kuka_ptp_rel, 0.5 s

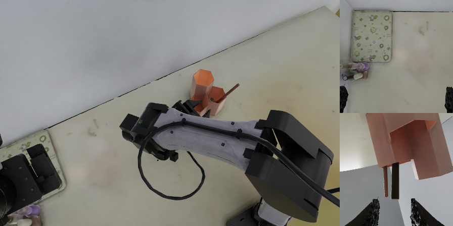R joints 34 105 70 -75 62 -51, 305 -203 133, 35 -83 -44, 93 26 26, 33. L joints -15 77 100 -84 -8 -14, 278 184 307, 49 2 -87, 1 -100 -1, 94. Camera 104 -2 700, 37 -19 -91, -46 -89 0

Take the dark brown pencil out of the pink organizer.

R: PTP_REL {A1 -7.21, A2 -2.44, A3 -7.65, A4 18.12, A5 2.06, A6 -14.94}
R: GRIP(33.0)
